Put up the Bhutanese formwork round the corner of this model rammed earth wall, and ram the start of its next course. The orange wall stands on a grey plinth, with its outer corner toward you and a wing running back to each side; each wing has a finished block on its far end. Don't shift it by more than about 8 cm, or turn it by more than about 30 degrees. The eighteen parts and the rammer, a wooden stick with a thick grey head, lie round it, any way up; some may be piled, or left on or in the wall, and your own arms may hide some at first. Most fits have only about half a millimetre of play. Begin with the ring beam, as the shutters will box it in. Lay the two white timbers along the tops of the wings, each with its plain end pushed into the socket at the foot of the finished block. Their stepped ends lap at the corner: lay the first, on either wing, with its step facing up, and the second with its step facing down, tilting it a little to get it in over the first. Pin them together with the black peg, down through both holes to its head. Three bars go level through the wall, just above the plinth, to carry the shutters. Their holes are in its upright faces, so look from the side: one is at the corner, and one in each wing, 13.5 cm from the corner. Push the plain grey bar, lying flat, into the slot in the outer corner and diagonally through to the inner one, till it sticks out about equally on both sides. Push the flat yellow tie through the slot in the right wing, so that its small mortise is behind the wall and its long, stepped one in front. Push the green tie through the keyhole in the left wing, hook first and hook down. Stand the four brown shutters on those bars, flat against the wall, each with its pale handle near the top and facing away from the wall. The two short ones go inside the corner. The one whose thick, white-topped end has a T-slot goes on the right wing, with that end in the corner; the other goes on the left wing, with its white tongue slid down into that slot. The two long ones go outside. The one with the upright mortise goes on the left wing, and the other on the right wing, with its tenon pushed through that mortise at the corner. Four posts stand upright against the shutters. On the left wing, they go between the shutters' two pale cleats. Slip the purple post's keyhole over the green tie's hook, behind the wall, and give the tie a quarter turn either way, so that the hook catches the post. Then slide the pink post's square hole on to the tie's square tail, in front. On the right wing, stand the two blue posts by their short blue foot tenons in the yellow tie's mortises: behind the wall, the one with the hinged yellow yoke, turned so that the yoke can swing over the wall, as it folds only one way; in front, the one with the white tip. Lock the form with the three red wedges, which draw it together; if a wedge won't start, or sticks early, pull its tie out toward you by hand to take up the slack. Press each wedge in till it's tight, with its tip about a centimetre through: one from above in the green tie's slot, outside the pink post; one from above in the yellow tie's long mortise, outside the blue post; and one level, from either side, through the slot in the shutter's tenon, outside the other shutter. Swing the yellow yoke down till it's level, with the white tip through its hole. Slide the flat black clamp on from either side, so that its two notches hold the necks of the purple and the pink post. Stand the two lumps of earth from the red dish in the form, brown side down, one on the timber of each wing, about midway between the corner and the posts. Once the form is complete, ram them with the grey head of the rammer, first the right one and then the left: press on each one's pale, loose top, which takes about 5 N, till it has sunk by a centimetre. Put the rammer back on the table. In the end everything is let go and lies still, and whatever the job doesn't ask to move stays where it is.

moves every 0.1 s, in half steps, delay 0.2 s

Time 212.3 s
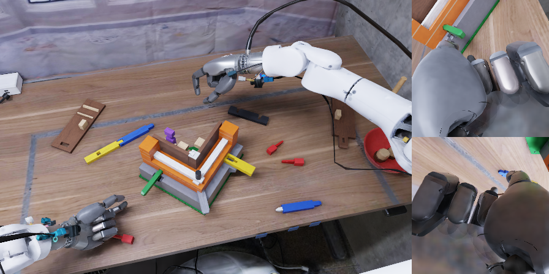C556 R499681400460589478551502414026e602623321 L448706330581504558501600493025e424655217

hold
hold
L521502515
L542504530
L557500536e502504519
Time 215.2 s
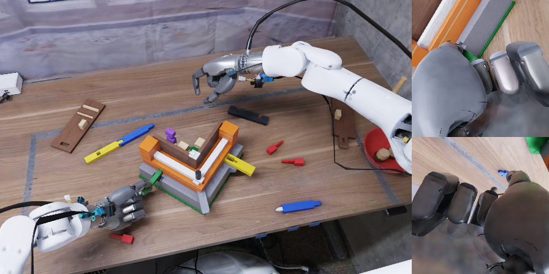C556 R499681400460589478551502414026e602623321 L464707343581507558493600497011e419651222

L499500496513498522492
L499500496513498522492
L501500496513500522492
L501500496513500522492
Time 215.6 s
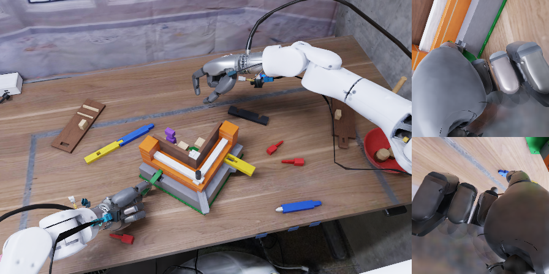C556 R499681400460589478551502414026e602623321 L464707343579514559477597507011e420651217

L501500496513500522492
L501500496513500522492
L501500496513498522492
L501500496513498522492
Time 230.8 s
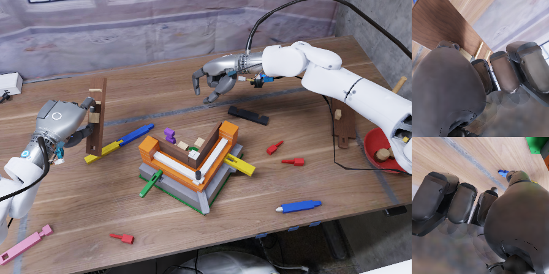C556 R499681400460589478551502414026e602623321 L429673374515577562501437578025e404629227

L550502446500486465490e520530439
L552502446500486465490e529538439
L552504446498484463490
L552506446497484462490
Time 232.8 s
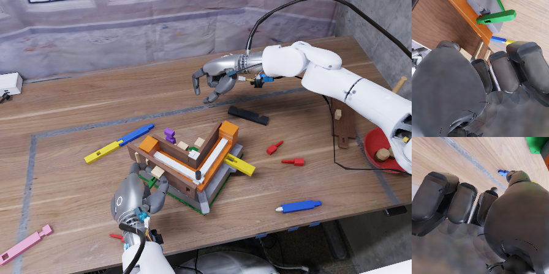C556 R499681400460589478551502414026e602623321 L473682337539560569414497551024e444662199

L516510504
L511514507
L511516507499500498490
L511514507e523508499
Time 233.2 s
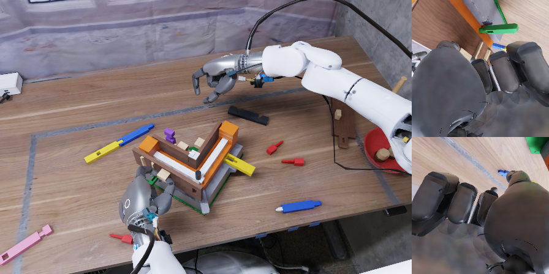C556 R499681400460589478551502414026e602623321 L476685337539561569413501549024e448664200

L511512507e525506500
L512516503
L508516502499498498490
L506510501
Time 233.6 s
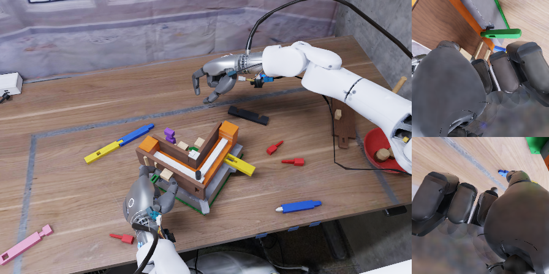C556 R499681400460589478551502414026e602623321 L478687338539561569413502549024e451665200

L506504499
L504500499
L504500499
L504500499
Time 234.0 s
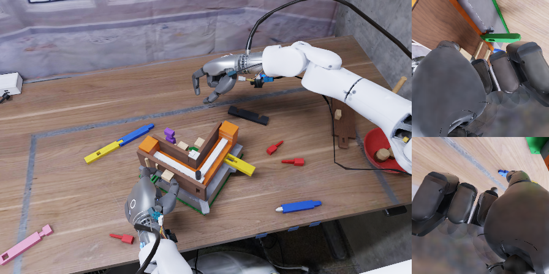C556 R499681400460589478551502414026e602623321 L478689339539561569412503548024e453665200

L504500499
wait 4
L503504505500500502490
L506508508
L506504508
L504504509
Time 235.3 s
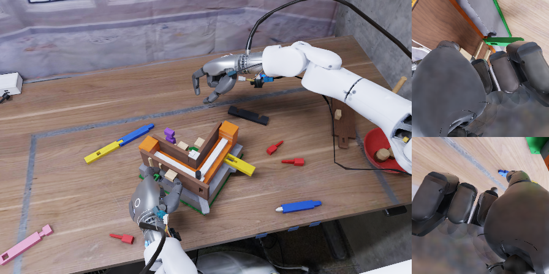C556 R499681400460589478551502414026e602623321 L480691340539561569412502548024e454666202

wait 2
L500500502500500502514
L500500502500500502509
L500500502500500500506
hold
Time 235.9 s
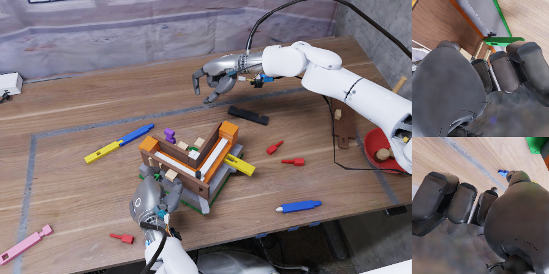C556 R499681400460589478551502414026e602623321 L480691340538561569412502548026e454666202

hold
hold
L501504496498500500516
L500504492498500500516
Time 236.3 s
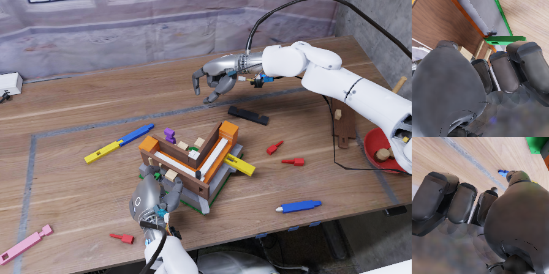C556 R499681400460589478551502414026e602623321 L480691341539561569412501548028e454666202

L496492489500500500508
L493480486
L490470483
L488464481
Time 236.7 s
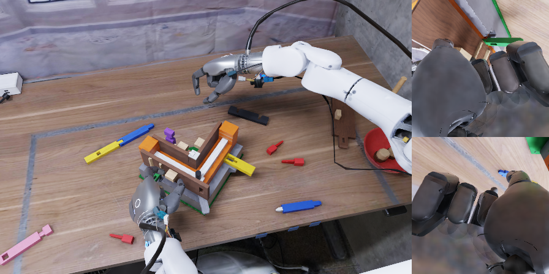C556 R499681400460589478551502414026e602623321 L480690339539562569412502548043e454666201

L486462480
L486462480
L493476488e503496486
L499490496e511500490
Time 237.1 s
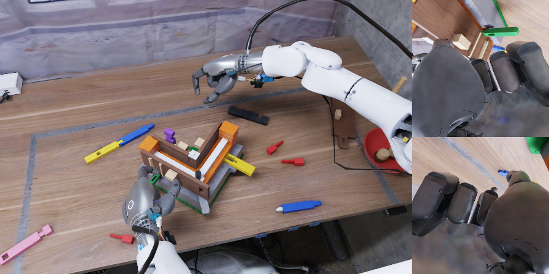C556 R499681400460589478551502414026e602623321 L478684336539562569412502548043e451665199

L503500497
hold
hold
hold
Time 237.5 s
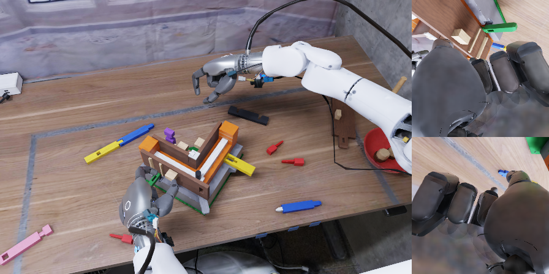C556 R499681400460589478551502414026e602623321 L477682334539562569412502548043e451664198

hold
L475492492499502504500
L448486484496504507500
L429490479495504511490
L423496478495506513490
L427502477493506513500
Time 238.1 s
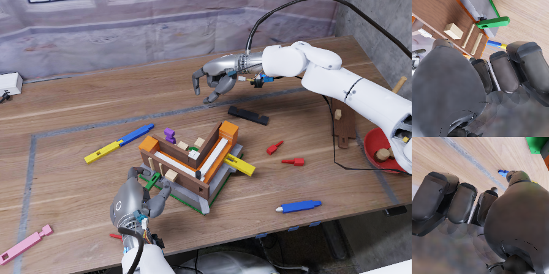C556 R499681400460589478551502414026e602623321 L471680333538564567413500549042e447662195

L423504476493506513500e460458460
L425504476491506512500e465454457
L420508473491506512500
L445504481494504509500
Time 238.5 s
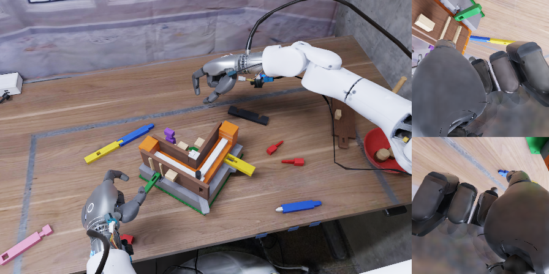C556 R499681400460589478551502414026e602623321 L458680329537569562416496554036e437654189

L441508480491502510500
L438512477489506510500
L422508475491506514500
L441510480491504510500
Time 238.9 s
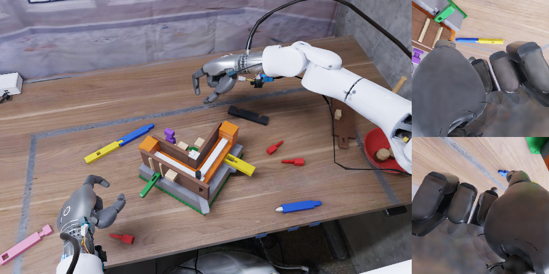C556 R499681400460589478551502414026e602623321 L446681325535574557419494558036e432646183

L443512480489504510500
L435512479489506512500
L421512477489506514500
L444512483489504510500
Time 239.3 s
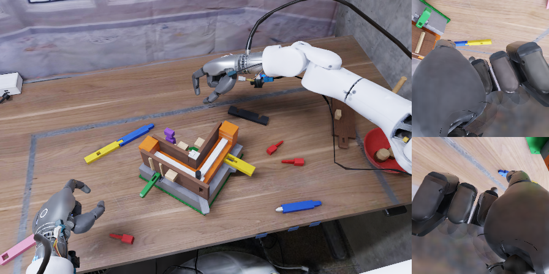C556 R499681400460589478551502414026e602623321 L435682322532580551422492562036e427639179

L442512482489502510500
L437512479487506511500
L423514476485506513500
L444510483489502510500
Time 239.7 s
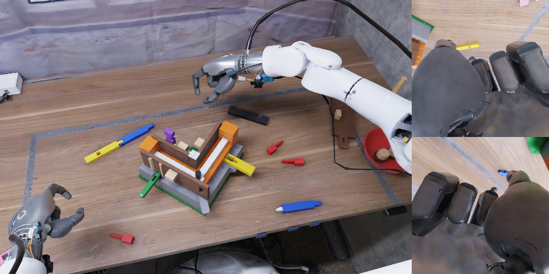C556 R499681400460589478551502414027e602623321 L423684318528586543425491565036e424633177

L444512485489502510500
L439516482486506509500
L423516478485504513500
L444512485489502510500
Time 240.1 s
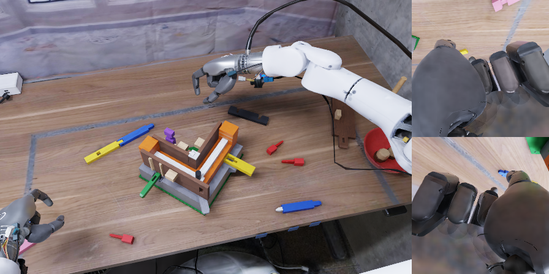C556 R499681400460589478551502414027e602623321 L412686315524591535428492569036e421627177

L448516484488502507500
L441520482486504509500
L426522481485504513500
L450516486489502510500
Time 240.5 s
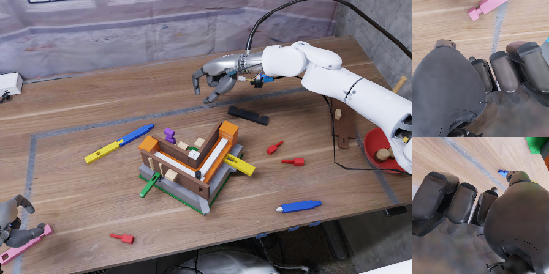C556 R499681400460589478551502414027e602623321 L401689311518595526430494571036e418623178

L458520488490502508500
L462524489488502506500
L458524488488502506500
L465518492492502506500
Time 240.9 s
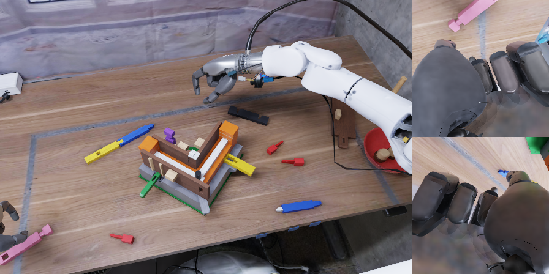C556 R499681400460589478551502414027e602623321 L391693308513598518432496573036e415620180

L474510496495500505500
L484514496
L490516498498500501500
L492518498
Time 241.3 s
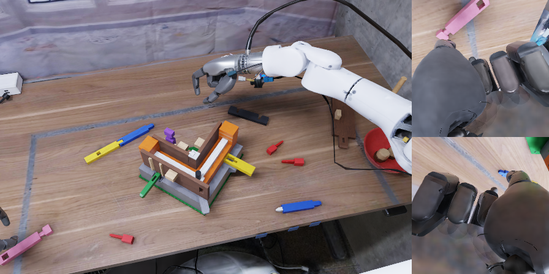C556 R499681400460589478551502414027e602623321 L385697307510599513433497574036e413619182

L491514502498500501500
L492514500
L491512502498500501500
L492512500
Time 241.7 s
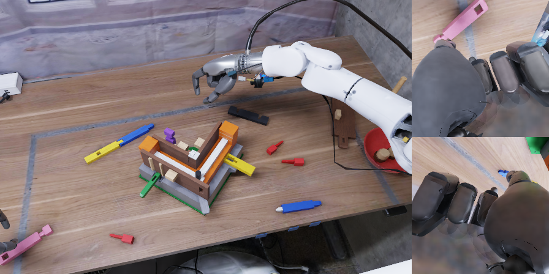C556 R499681400460589478551502414027e602623321 L384700306509599511433498574036e412619183

L496504501
hold
hold
hold
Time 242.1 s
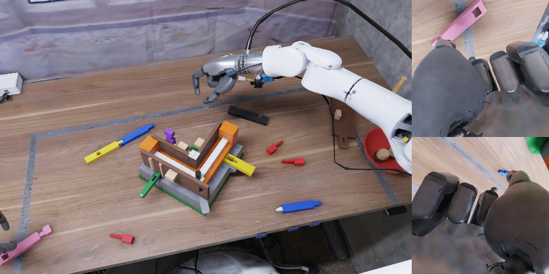C556 R499681400460589478551502414027e602623321 L383702306509599510433499574036e412619185

L501526504
L503552505
L506570501
L505570503
L503556505
L501544504
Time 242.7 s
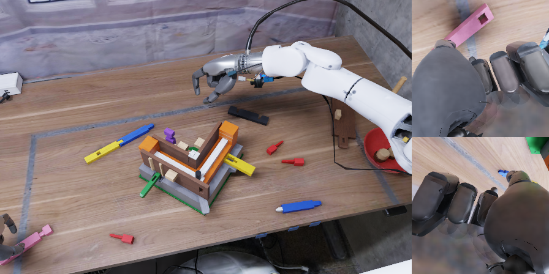C556 R499681400460589478551502414027e602623321 L384711306509599510433498574036e411621187

L499534504
L501532502
L501520504500502500489
L501508506500502500489
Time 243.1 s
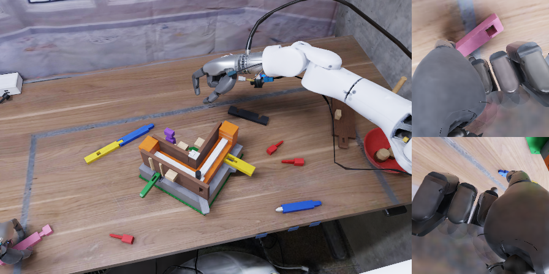C556 R499681400460589478551502414027e602623321 L384720307509599510433498574036e411624190

L499500504500500500473
L502500500500500500477
L500478500500500500482
L502454500500500500482
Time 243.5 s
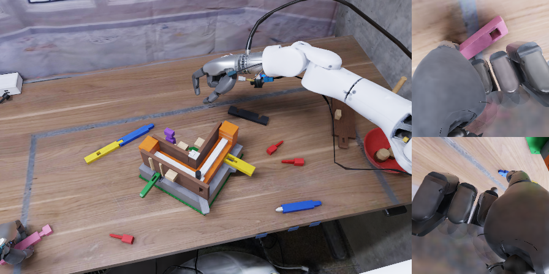C556 R499681400460589478551502414027e602623321 L384722307509599510433498575022e410625191

L500440502502500500482
L500444498
L499468496
L500490498
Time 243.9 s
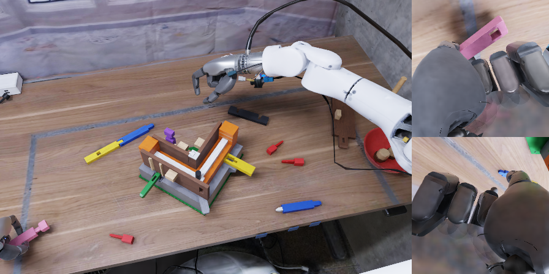C556 R499681400460589478551502414027e602623321 L384713308509599510434498575022e410622189

L501502496
hold
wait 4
R497488485509500496500 L517480508503498497490
R495474468516498493500 L533462518506498493490
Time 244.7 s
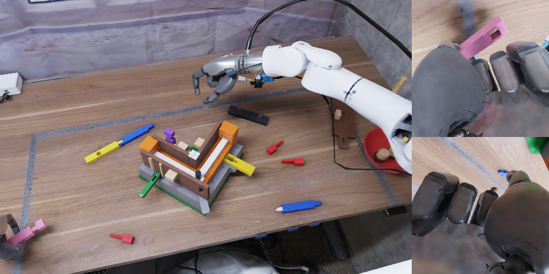C556 R499681400460589478551502414027e603623321 L384711307509599510434498575022e411621188

R491468453522494493500 L547452527510500492490
R491474451524494493500 L551454528512500491490
R492480455520496494500 L547460525511500490490
R492482455521496497500 L547460525511500490490
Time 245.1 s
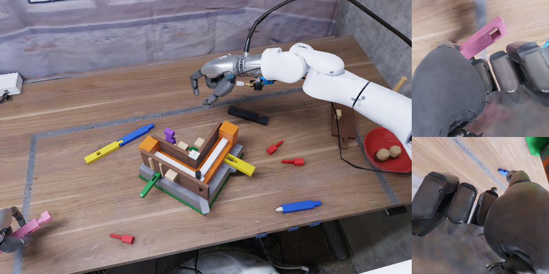C556 R499677395464593489552510415027e610622318 L391704311513598515433498574022e412622186

R492482457523496497500 L550456530513498489490
R492484453523494497500 L554456533513500489490
R493490468515496499500 L534472522510500494490
R495494470515496499500 L534472522508500494490
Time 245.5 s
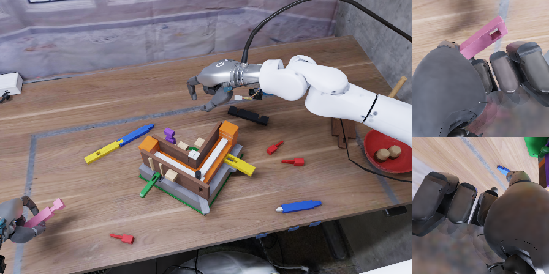C556 R497673387467594503555522419027e618622314 L402697316521595522432498574022e413624185

R495490468521496499500 L545466525509500490490
R492488455523494499500 L558456534513502489490
R495494468513496499500 L536472523510500492490
R497496470514496501500 L536474523508500492490
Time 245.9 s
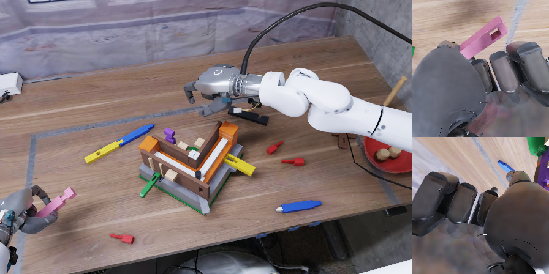C556 R496670381467593515557533425027e622623310 L410690320527592528432498574022e414626185

R497490470520498501500 L545468527509500490490
R494492457522496501500 L558456534513502489490
R493496470514496501500 L536470523510502492490
R496498472514496501500 L536472523508502492490
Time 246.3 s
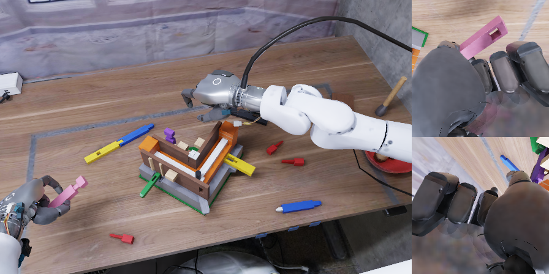C556 R495668376467590527558542431027e625624307 L419685325533588533432498574022e415629186

R496490472520496501500 L545468527509500490490
R495492462522494501500 L558458534511502488490
R496498472512496501500 L537472525508502492490
R496500474512496503500 L537472525510502492490
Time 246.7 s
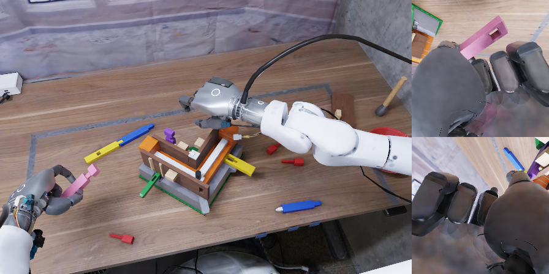C556 R494666371465585538560552439027e627625304 L427679329540584538433499574022e416632188

R496490474520496503500 L547468529511502490490
R494494464522494503500 L560462533511504488490
R496498474514496503500 L538472523508502494490
R498500475514496501500 L538472523508502492490
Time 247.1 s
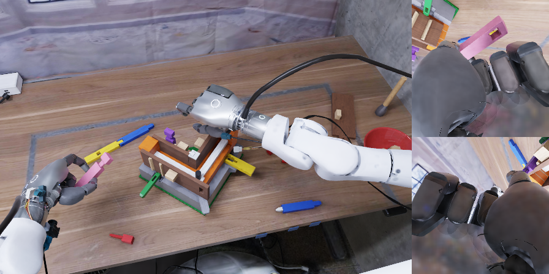C556 R493664366462579548560560448027e629627302 L436674334546578542434499575022e416636191

R496492474520494503500 L548470530509502488490
R492494465522494503500 L562464535511504486490
R497500477512498503500 L538474523508504494490
R494498472514496503500 L538476523508504494490
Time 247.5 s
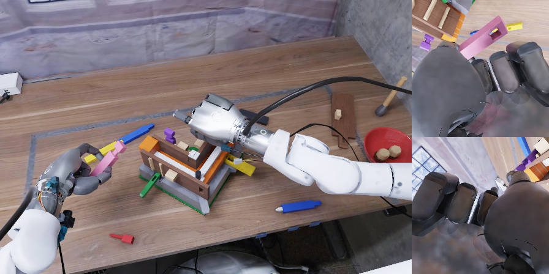C556 R492662361459571557561568459027e630628299 L445669339552572545435500576022e417640195

R491488467526492504500 L550474530509504490490
R491496467522492503500 L549476528509504490490
R493498468522494503500 L540484524508504492490
R491492467530494505500 L538496523508504492490
